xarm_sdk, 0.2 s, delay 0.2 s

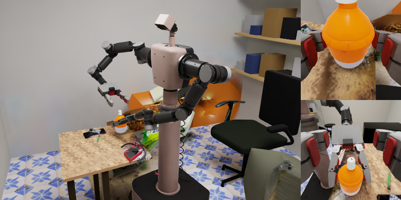R 264 -246 240, 2 98 -22, 100 -3 -2, 106. L 262 -267 71, 7 -86 -50, -100 -7 -3, 106. Base. Camera 1028 1383 912, -50 -80 -34, -85 53 0
right.set_servo_cartesian([264.4, -245.9, 239.6, -173.8, -77.3, 82.5])
right.set_gripper_position(850)
left.set_servo_cartesian([262.3, -267.0, 70.8, -177.0, -59.9, -88.7])
left.set_gripper_position(850)
base.move(0.0, 0.0, 0.0)

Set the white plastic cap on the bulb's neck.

right.set_servo_cartesian([264.3, -245.7, 239.7, -173.6, -77.3, 82.4])
left.set_servo_cartesian([262.5, -253.7, 81.1, -177.9, -60.2, -87.5])
left.set_gripper_position(846)
